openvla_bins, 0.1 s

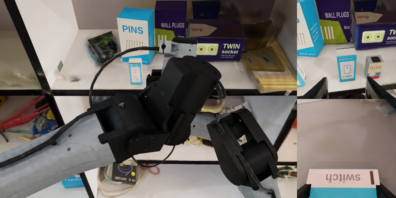R -53 113 889, -74 25 62, 32 -68 66, 62. L 58 -51 521, 14 -51 85, 99 8 -11, 42. Camera 728, -3 -70 -71

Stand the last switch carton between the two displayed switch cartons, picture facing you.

128 128 123 128 128 128 52 126 134 131 130 134 150 110
